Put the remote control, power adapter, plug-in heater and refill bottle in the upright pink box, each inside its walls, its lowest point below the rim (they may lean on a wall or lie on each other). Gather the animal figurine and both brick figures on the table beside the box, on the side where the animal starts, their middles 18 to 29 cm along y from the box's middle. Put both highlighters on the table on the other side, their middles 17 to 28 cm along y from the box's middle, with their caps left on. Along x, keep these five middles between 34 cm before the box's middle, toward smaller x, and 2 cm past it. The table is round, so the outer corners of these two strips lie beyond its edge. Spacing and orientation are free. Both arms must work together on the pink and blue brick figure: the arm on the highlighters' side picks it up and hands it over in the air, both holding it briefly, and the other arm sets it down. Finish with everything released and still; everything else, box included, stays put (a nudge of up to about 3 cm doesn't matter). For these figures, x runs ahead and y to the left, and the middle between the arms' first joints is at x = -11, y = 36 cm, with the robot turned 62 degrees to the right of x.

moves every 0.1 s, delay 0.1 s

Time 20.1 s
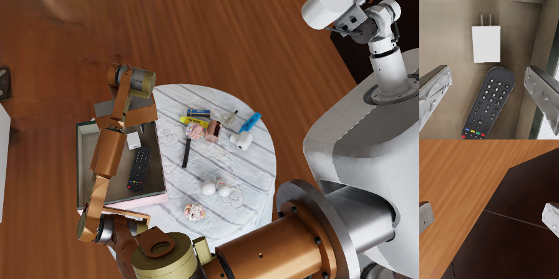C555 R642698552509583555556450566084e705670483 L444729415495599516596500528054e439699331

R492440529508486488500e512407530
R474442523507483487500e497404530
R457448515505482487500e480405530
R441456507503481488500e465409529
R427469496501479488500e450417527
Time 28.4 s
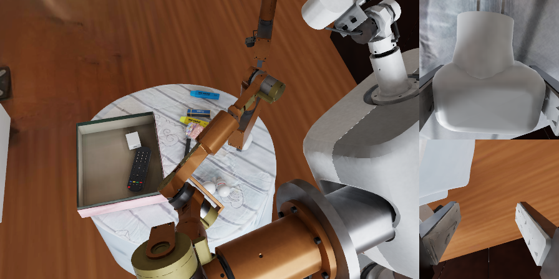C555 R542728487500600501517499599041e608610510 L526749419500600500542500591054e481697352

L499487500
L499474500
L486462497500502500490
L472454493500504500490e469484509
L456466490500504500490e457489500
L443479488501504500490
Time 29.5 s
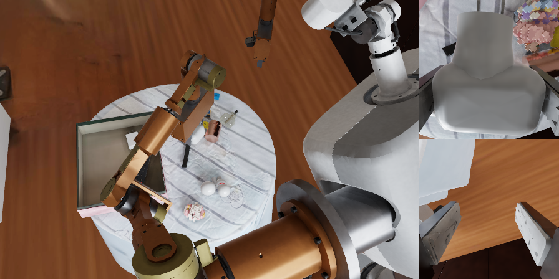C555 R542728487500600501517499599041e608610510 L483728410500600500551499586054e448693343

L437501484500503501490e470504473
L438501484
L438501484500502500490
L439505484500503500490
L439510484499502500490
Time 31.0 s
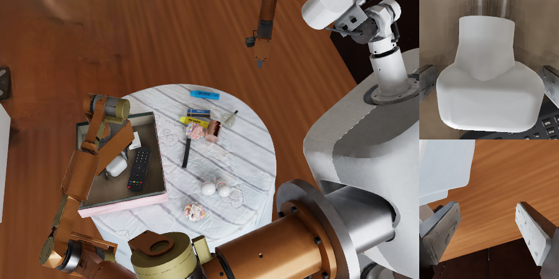C555 R542728487500600501517499599041e608610510 L431747397500600500559500580074e425696316

hold
hold
L500488500
L500475500500501500500
L502465502502514500491
L505460503503525500491
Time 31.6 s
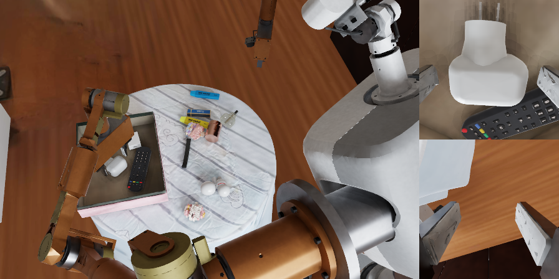C555 R542728487500600501517499599041e608610510 L433739397501600501567499574068e424694319

L521470512503528501500
L536480521504530501500
L548489526503527500500
L552494527503522500500e526502531
L556497529503524500500e530503532
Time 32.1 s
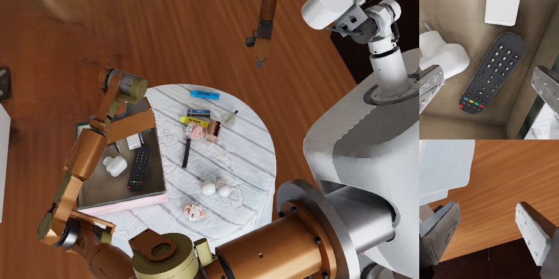C555 R542728487500600501517499599041e608610510 L451728407501600507594496533065e426689328

L556499529503525500500
L554499529503526500500
L556499529503527500500
L556499529503526500500
L554499529503525500500
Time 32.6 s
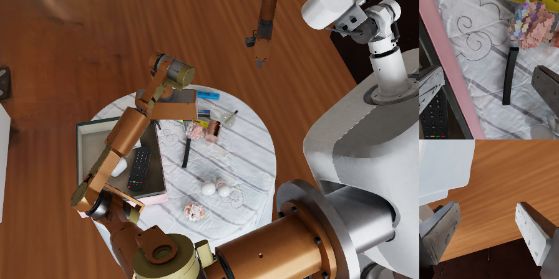C555 R542728487500600501517499599041e608610510 L480729422506599510599496484065e441687344

L555500529503523501500e537494529
L556500529503520501500e541494528
L553503526503523500500
L547505524503526500500
L530505515502522500500
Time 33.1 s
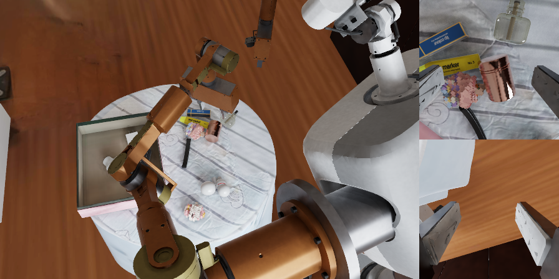C555 R542728487500600501517499599041e608610510 L508730436510599512582498442065e457683356

L511505506502516500500
L505503502501508500500
hold
hold
hold
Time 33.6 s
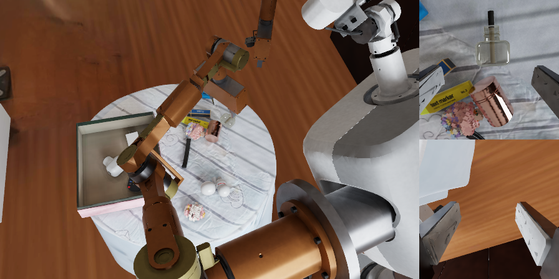C555 R542728487500600501517499599041e608610510 L512731438512598512572500431065e461682359

L503509501
L506518502500499500500
L507528503
L507533504
L505527503
L502517501
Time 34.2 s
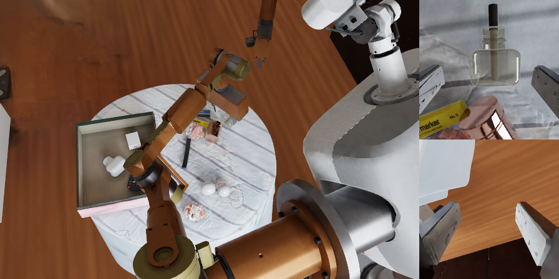C555 R542728487500600501517499599041e608610510 L514744439512598512573499432065e464685358

L502514501
L501512502
L501507501500499500460e498497501
L501502500500499500460e495495502
L499500500500500500460
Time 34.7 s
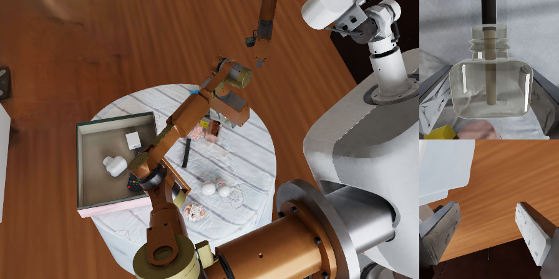C555 R542728487500600501517499599041e608610510 L516749440512598513573499432037e466686358

L499500500500500500464
L500500500500500500464
L500499500500500500464
hold
L500487500
L500474501
L486462498
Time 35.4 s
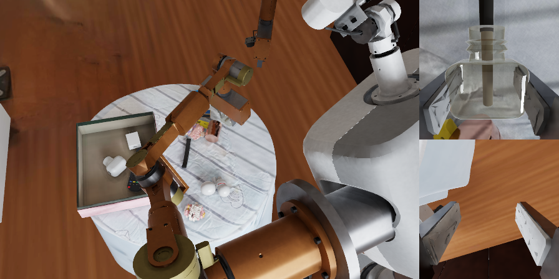C555 R542728487500600501517499599041e608610510 L515744440512598512574499432037e462683358

L472455494
L454466490
L444479486
L438491484
L439496485
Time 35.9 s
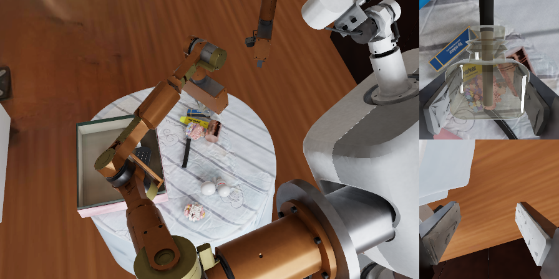C555 R542728487500600501517499599041e608610510 L495729435512598513574500432037e448679355

L438499484
L438500484e470507473
L437501484e473507473
L439501483
L438501483
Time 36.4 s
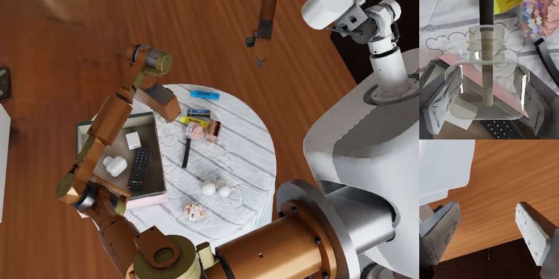C555 R542728487500600501517499599041e608610510 L459728427512598513573500432038e429680340

L438501484
L438505484
L439510484
L448523486e491508480
L458534488e498513484
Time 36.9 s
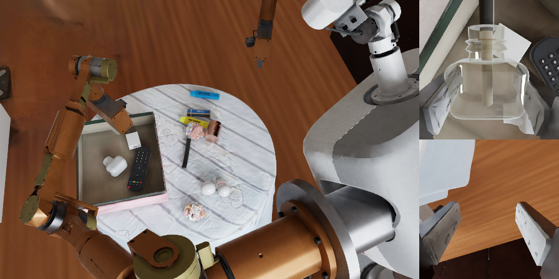C555 R542728487500600501517499599041e608610510 L427733419512598513574500432037e418680329

L476534492
L491529496
L498522499
L500517499
L501508500500500500522
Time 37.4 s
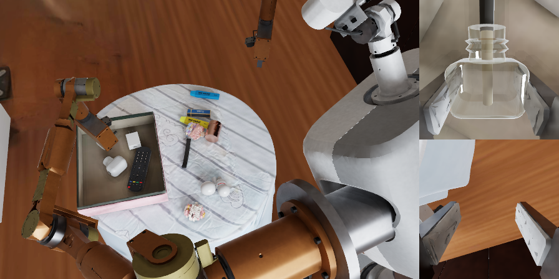C555 R542728487500600501517499599041e608610510 L421747417512598513574500433037e419684324

L500502500500500500523
L500500500500500500517
hold
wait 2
L499486498500501500500
L497473497
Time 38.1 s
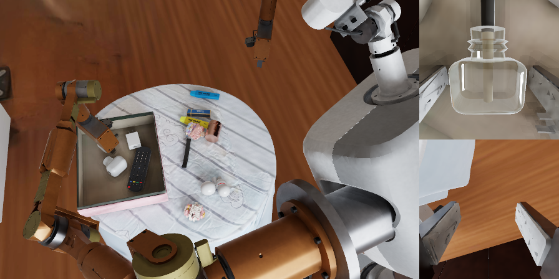C555 R542728487500600501517499599041e608610510 L422746416512599512573499432059e418684324

L507460495500511502525
L518453491499521504525
L538467485499521504508
L554484478499517503500
L560496474499514502500
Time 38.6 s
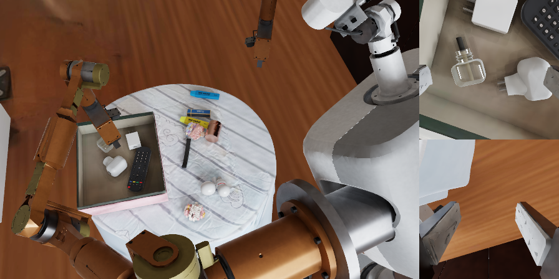C555 R542728487500600501517499599041e608610510 L435729410510599508551502414084e417681325

L558499475499513502500e516521499
L560500474499515503500e520521503
L560501475499515503500
L561501474498516503500
L560501475499516502500
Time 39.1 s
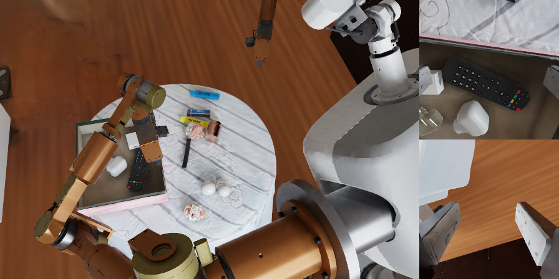C555 R542728487500600501517499599041e608610510 L467728396506600503526502403084e426690327

L561501475499515502500
L560501475499513502500
L560502475499513502500e537518516
L560504475499514502500e541519515
L545507482499515502500
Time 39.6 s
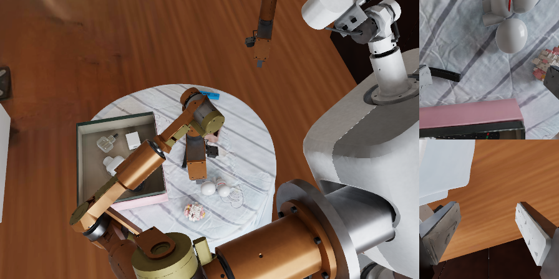C555 R542728487500600501517499599041e608610510 L499729382503600500500500400084e439696333

L528509488499515503500
L512505494500508502500
L503501499
hold
hold
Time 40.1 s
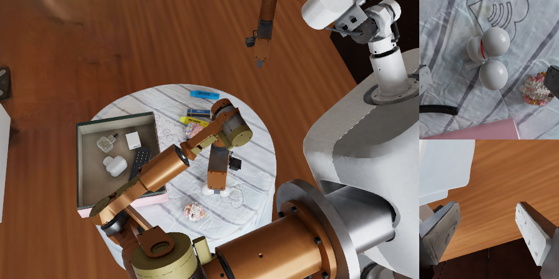C555 R542728487500600501517499599041e608610510 L506731379500600500487500401084e446699336

hold
L501510501
L502519503500499500500
L502528502
L501534501
L501527499
L500518499e505510490
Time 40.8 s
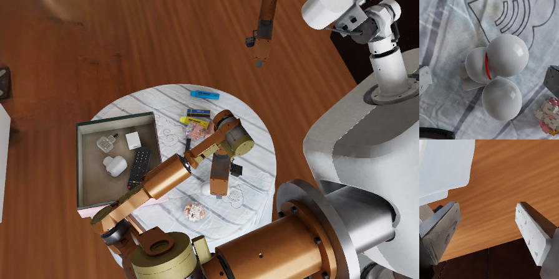C555 R542728487500600501517499599041e608610510 L508743380501600500488500401084e446702332

L500514500e505509491
L501513499
L500507499499499500460
L500502499499499500460
L500500500500500500460
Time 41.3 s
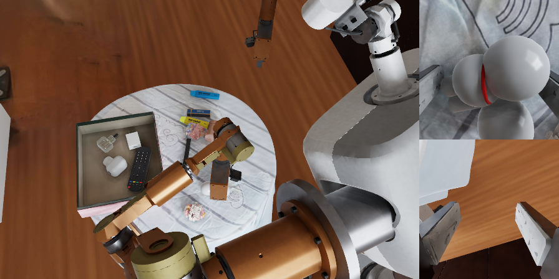C555 R542728487500600501517499599041e608610510 L507749380500600500488500401061e447704329

L500500500500500500460
L500500500500500500460
L500500500500500500460
R492498491500495500540 L501488498500498500490
R484496483501490500540 L501476497500496500490
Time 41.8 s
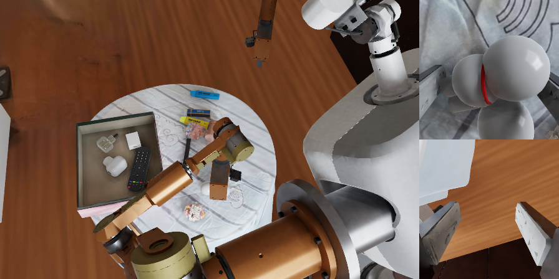C555 R541728486500600501514499599061e605610508 L507748379500600499490499400061e448706328

R471497468502490500522 L509481477500492500490
R461498457502491500500 L517491457500487500490
R456499451501491500500 L515506464500489499490e518525473
R457500451501491500500 L508515480500491499490e514521474
R457501451502490500500 L504517490500495500490
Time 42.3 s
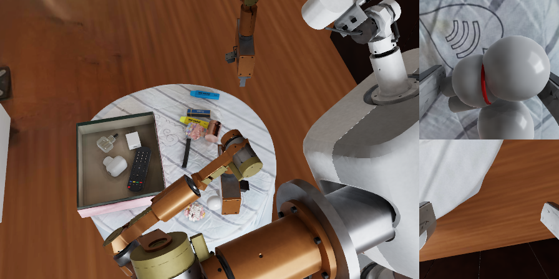C555 R521726465499600504497496600082e585612497 L512745366500600500508500400061e452711323

R456501451502488500500 L502515497
R456500451501489500500 L500508500500500500519
R456501450501491500500 L499502499500500500519
R457503451502491500500 L500500499500500500514e506504496
R459504452502490500500 Le507505496
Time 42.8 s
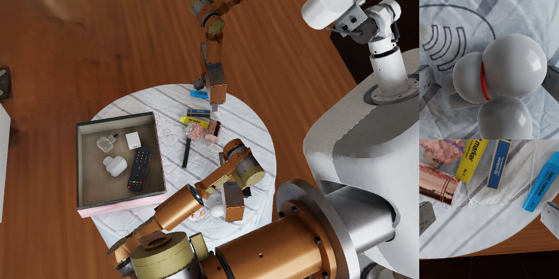C555 R497727440498600507479493597082e564617477 L512749365500600500509500400080e454713319

R469507463502489500500
R479510474502489500500
R491506487501494500500
R498502496
hold
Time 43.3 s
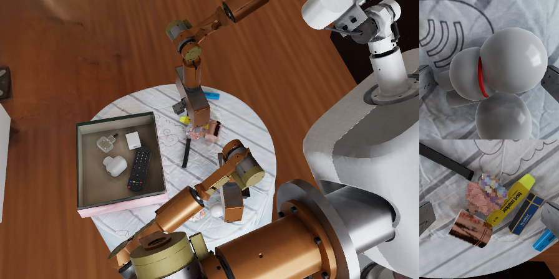C555 R487730428497600508465491593082e554623463 L512749365500600500509500400080e455714318

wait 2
R500509500500496500500 L500490501
R500519500500492500500 L500480501
R500529500500494500500 L500466501500500500505
R500534501500497500500 L500457500500500500505
R501527501 L501463501e519498517
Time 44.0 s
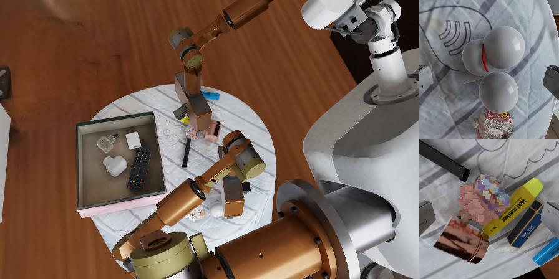C555 R487740429496600508458491590082e553628462 L512736365500600499510499400084e458713323

R500518501 L501472501e519500512
R500514501 L502486500
R500513501 L501497501
R500507500500500500460
R500501499500500500460
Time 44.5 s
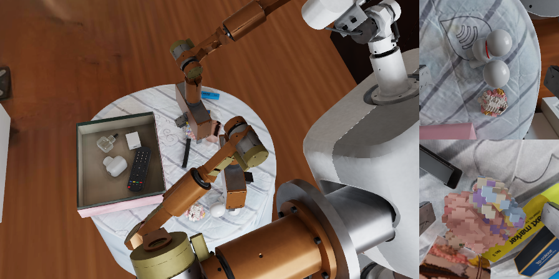C555 R487748429497600508458491590063e553634461 L513729365500600500509500400084e463712327

R500500500500500500460e502504503 Le506503497
R500500500500500500460e502505503 Le506503497
R500500500499500500460
R500500500500500500460
hold
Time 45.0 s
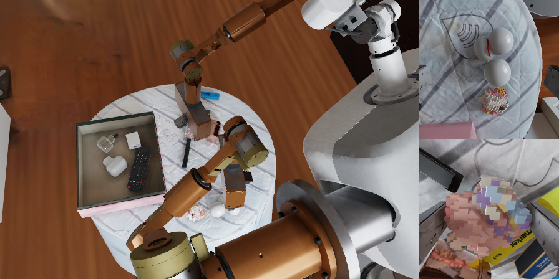C555 R487747429496600508458491590056e553635462 L512729366500600500510500400084e463713326

hold
hold
R500488500499500500490 L494497504504499495500
R500476500498500501490 L487494508508499490500
R498473498487504509490 L476491513513499484500
R498475497477507515490 L470489517517498480500
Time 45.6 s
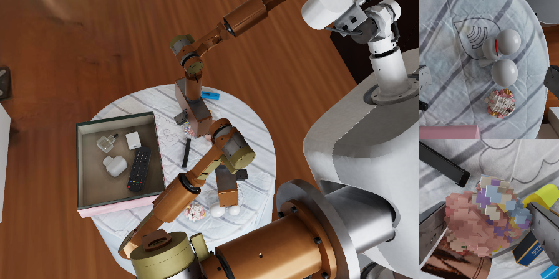C555 R486740426490600499459497591056e559633469 L509726370516598511510510401084e458715317

R498475495474508517490 L468488518518497478500e481517436
R498476496473509517490 L466487518518497477500
R497476494473509517490 L465487519518497476500e486508435
R497476490473509517490 L466487518518498476500e490505439
R497476486473509517490 L465487517518497476500
